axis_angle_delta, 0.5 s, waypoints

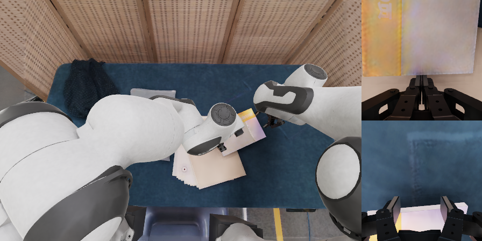R 496 -344 58, -8 9 -99, -85 -53 2, 52. L 380 -137 52, 5 -8 -100, -85 -52 0, 2. Camera 154 -17 858, 36 4 -93, 9 -100 -1

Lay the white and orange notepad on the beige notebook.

right position: -4.6 6.6 0.0; rotation: 0.53 0.03 -0.85 2.9; gripper: 5.1
left position: -2.6 6.8 2.0; rotation: -0.78 -0.28 -0.56 2.9; gripper: 0.0
